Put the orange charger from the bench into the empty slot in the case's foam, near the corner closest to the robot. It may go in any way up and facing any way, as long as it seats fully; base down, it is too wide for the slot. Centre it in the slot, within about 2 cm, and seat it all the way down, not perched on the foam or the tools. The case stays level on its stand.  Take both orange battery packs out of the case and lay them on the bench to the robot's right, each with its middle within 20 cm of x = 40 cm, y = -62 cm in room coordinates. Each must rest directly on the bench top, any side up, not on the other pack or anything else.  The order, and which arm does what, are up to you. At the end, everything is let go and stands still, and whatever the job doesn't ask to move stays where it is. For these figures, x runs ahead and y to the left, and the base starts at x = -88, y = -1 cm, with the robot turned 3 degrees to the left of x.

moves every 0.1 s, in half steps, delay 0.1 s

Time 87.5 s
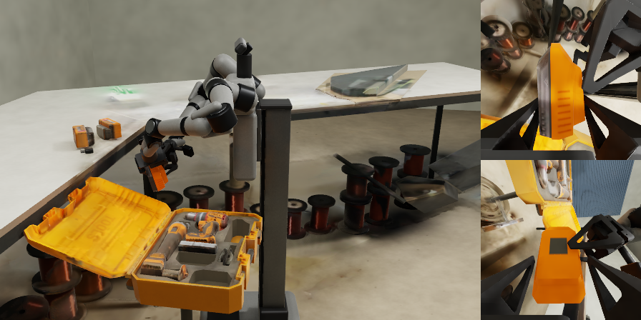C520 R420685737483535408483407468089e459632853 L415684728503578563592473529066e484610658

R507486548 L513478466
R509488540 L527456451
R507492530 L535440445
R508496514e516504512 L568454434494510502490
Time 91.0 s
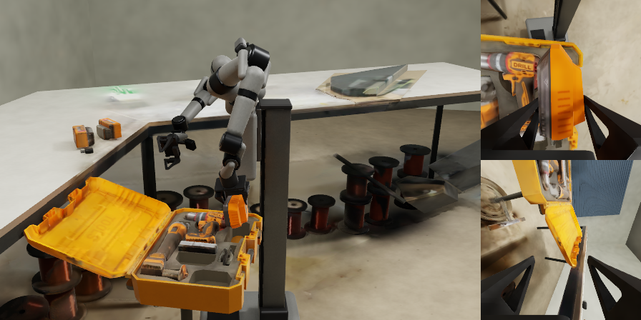C520 R421681746483535408483407468089e465628859 L495690659521593530597483485066e510569674

L500540504506502500490
L498536504
L498532502
L498528506504500508490
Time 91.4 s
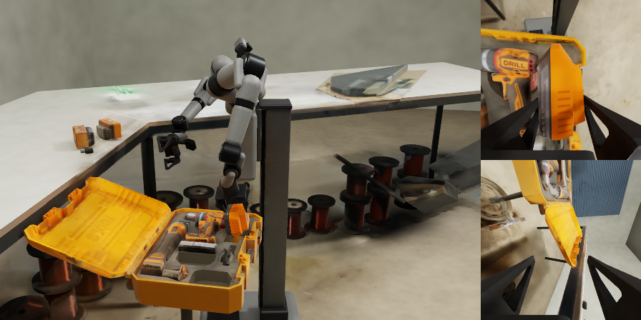C520 R421681746483535408483407468089e465628859 L496697659522592532597483484066e507574670

L498522504504500514490
L504520502504500514490
L502520500504500514490
L504524500504500514490
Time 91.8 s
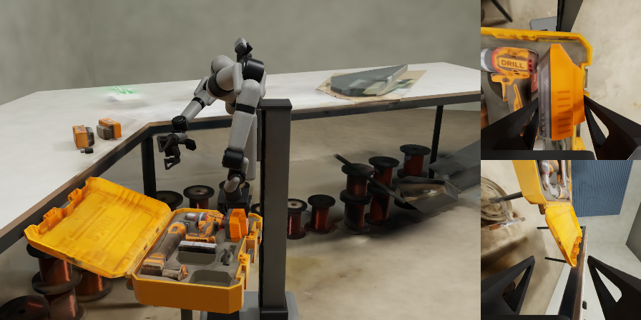C520 R421681746483535408483407468089e465628859 L496701659514593533598491484066e506577668

L506526502504500512490
L504532504502500508490
L504536502
L504538502502502502490
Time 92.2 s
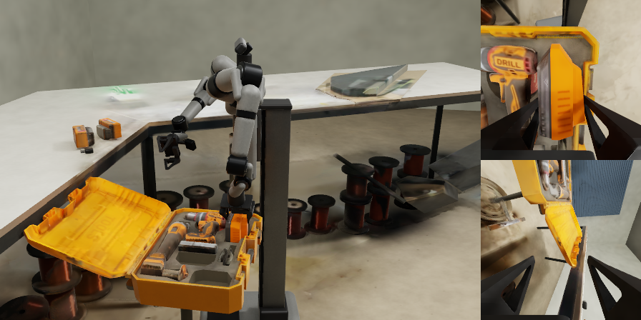C520 R421681746483535408483407468089e465628859 L497706659507594534599499484066e504581666

L504536504
L504532504
L502528504
L502516502
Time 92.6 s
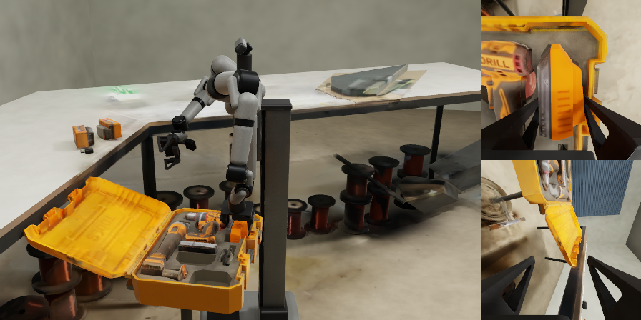C520 R421681746483535408483407468089e465628859 L497711659506594535599500483066e502586664

L502508502
L500504502
hold
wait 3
L500502500500498500514
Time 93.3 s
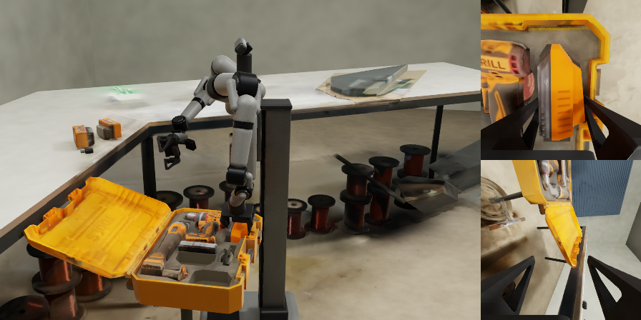C520 R421681746483535408483407468089e465628859 L497713659506593535599500483066e501587663

L500502500500498500510
L500502500500500500509
hold
hold
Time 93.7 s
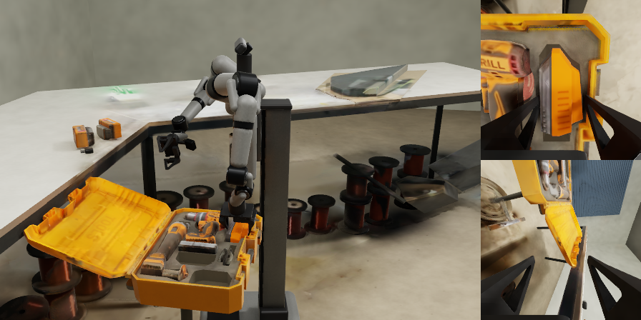C520 R421681746483535408483407468089e465628859 L497713659506593535599500483074e502587663

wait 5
L500484500
L498464500
L500440498500500500506
L498428502500500502506
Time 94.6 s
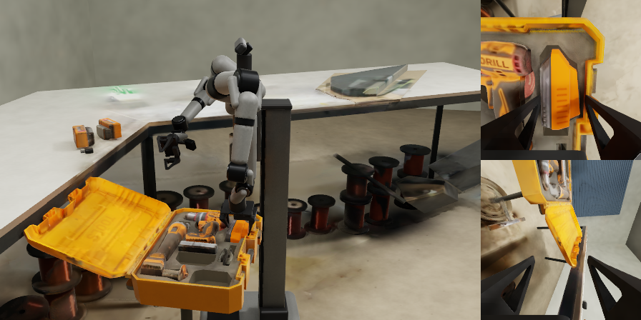C520 R421681746483535408483407468089e465628859 L498709659506594535599499483075e503584665

L498426502500500502510
L498428500500500500507
L496442500500500500508
L492456502
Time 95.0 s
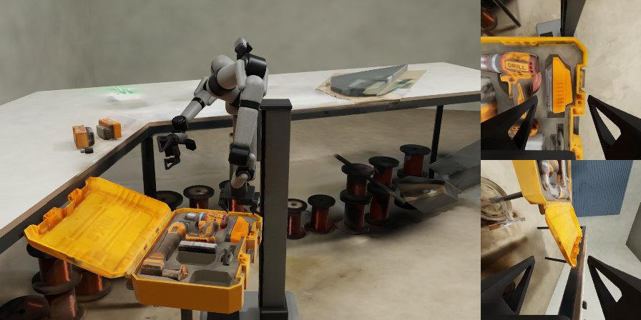C520 R421681746483535408483407468089e465628859 L499695659507594534599499483086e508574670

L492478506
L490492506
L490498508
L490498508
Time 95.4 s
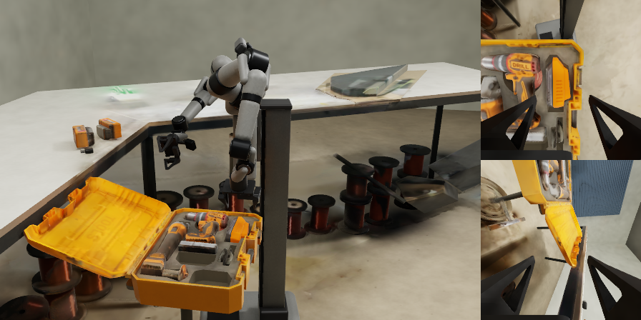C520 R421681746483535408483407468089e465628859 L499691658508594534598498483089e510571673

L490500506
L494500502
L496500502
hold
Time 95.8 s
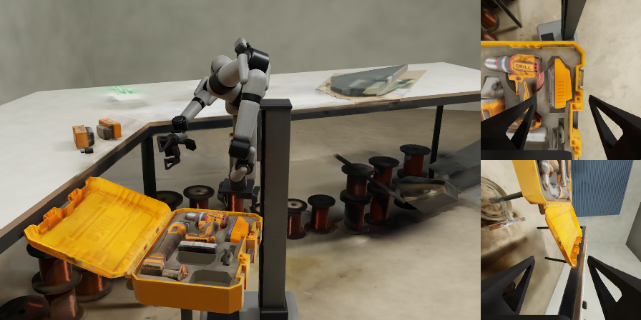C520 R421681746483535408483407468089e465628859 L498691659507594535599499483089e510571673

hold
hold
hold
hold
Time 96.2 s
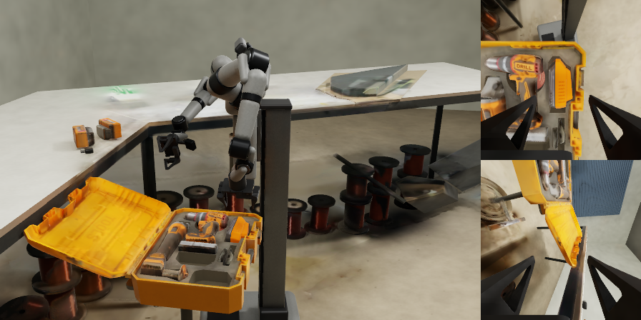C520 R421681746483535408483407468089e465628859 L498691659506594535599499483089e510571673

hold
hold
hold
hold
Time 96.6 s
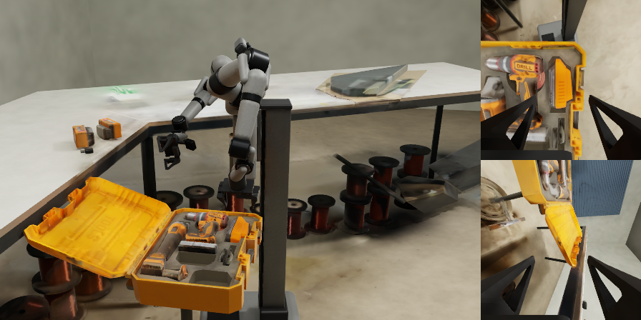C520 R421681746483535408483407468089e465628859 L498691659506594535599500483089e510571673

hold
hold
hold
hold
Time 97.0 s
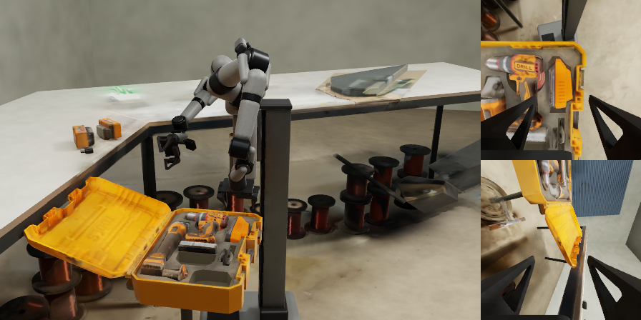C520 R421681746483535408483407468089e465628859 L498691659506594535599500483089e510571673

done
